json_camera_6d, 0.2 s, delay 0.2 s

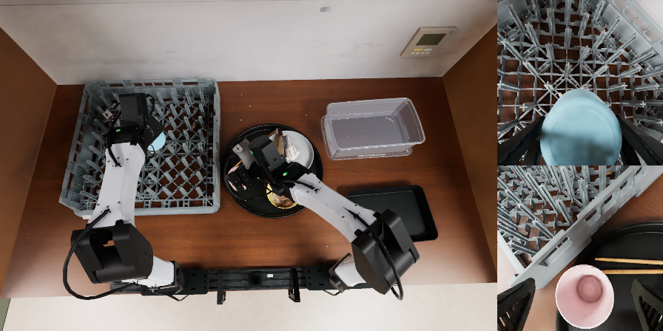R -30 8 829, -59 -6 81, 65 -63 43, 92. L -316 -101 806, -31 -16 94, 67 -74 10, 62. Camera 919, 0 -36 -93
{"right": {"position": [-0.030, 0.008, 0.829], "rotation": [-0.488, -0.772, -0.407, 0.646, -0.634, 0.426], "gripper": 0.092}, "left": {"position": [-0.316, -0.101, 0.806], "rotation": [-0.673, -0.657, -0.339, 0.670, -0.736, 0.096], "gripper": 0.062}}

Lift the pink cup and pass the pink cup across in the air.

{"right": {"position": [-0.039, 0.013, 0.845], "rotation": [-0.724, -0.557, -0.407, 0.478, -0.830, 0.287], "gripper": 0.093}, "left": {"position": [-0.328, -0.099, 0.806], "rotation": [-0.630, -0.677, -0.381, 0.675, -0.720, 0.164], "gripper": 0.021}}
